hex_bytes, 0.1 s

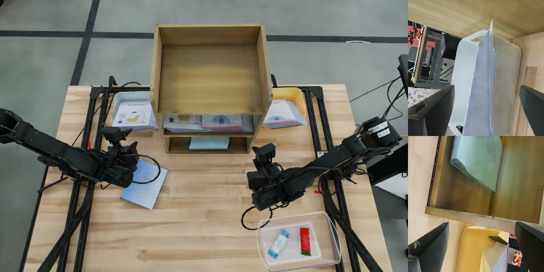R 173 913 340, -40 46 80, -16 -89 43, 56. L -265 901 404, 38 39 84, 17 86 -48, 55. Camera 1029, -1 91 41, 100 1 0

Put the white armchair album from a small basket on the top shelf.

74681E7D482582C7FD4E7800800800800800800507
